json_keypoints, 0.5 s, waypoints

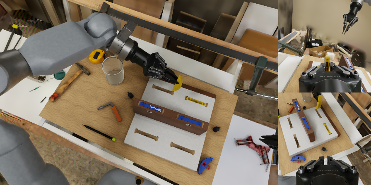R 400 -263 573, 20 49 -85, 93 -38 0, 8. L 485 25 538, -2 -94 -35, -97 -7 24, 12. Camera 167 18 1161, 34 15 -93, 42 -91 0
{"right": {"points": [375.2, -322.1, 674.6, 386.3, -257.6, 573.0, 412.7, -268.3, 573.1]}, "left": {"points": [487.5, 137.4, 579.8, 469.8, 23.8, 541.7, 500.5, 26.0, 534.2]}}

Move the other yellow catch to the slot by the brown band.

{"right": {"points": [375.2, -322.0, 674.6, 386.3, -257.7, 572.9, 412.7, -268.4, 573.0]}, "left": {"points": [502.4, 140.1, 534.6, 489.9, 27.2, 494.7, 509.2, 28.6, 489.7]}}
